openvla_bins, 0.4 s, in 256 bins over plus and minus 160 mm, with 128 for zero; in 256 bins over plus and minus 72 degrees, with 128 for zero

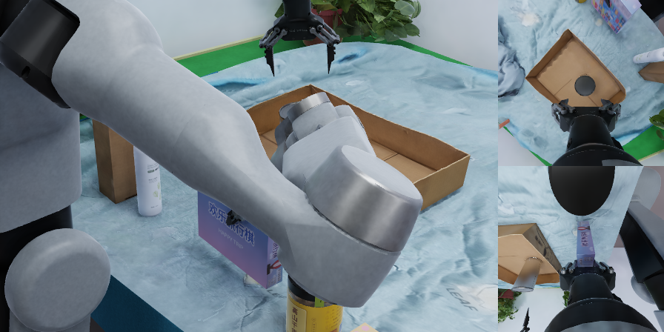R -16 84 1236, -41 41 82, -79 29 -54, 32. L 99 -172 1468, 9 82 57, -99 4 10, 102. Camera 809, 0 -87 -50

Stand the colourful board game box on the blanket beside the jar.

129 148 139 128 127 126 0 128 128 128 128 128 128 255
